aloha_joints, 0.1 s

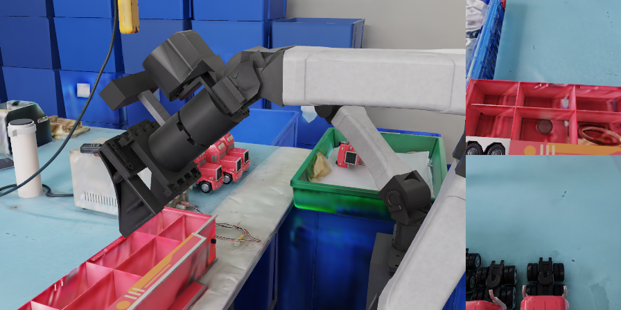R joints -38 145 140 -37 -31 -23, 539 -559 123, 82 2 -57, 0 -100 -3, 70. L joints 0 71 71 -41 -1 -1, 337 234 226, 75 1 -66, 2 -100 0, 74. Camera 20 752 507, 33 -89 -31, -94 -35 0
[0.009, 1.248, 1.232, -0.709, -0.009, -0.009, 1.00, -0.664, 2.524, 2.436, -0.646, -0.546, -0.409, 0.95]

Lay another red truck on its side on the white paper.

[0.009, 1.248, 1.232, -0.709, -0.009, -0.009, 1.00, -0.667, 2.522, 2.333, -0.534, -0.544, -0.401, 0.97]
